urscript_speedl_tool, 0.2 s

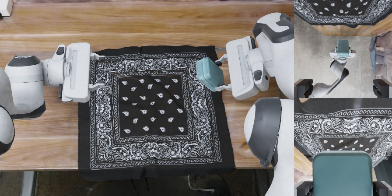R 241 949 549, -81 58 0, 2 2 -100, 74. L -143 904 535, 100 0 3, -3 1 100, 78. Camera 1134, 0 90 44, 100 0 0

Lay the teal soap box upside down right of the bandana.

speedl(in_tool([0.099, 0.000, -0.096, 0.01, 0.53, -0.02]), a=5) # right
rq_move(49) # right
speedl(in_tool([-0.002, -0.003, -0.004, 0.00, 0.00, 0.00]), a=5) # left
rq_move(0) # left
